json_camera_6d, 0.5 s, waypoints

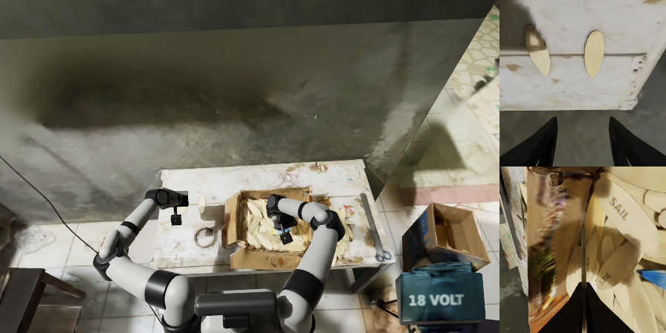R 201 251 1323, 68 34 65, -73 44 53, 2. L -311 150 1345, -1 15 99, -100 6 -2, 44. Camera 1332, -2 -57 -82
{"right": {"position": [0.201, 0.251, 1.323], "rotation": [0.102, 0.829, -0.550, -0.725, 0.440, 0.529], "gripper": 0.002}, "left": {"position": [-0.311, 0.150, 1.345], "rotation": [0.061, 0.987, -0.149, -0.998, 0.059, -0.021], "gripper": 0.044}}

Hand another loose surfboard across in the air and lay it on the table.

{"right": {"position": [0.190, 0.214, 1.279], "rotation": [0.098, 0.832, -0.546, -0.725, 0.435, 0.533], "gripper": 0.000}, "left": {"position": [-0.311, 0.150, 1.345], "rotation": [0.061, 0.987, -0.148, -0.998, 0.059, -0.020], "gripper": 0.045}}
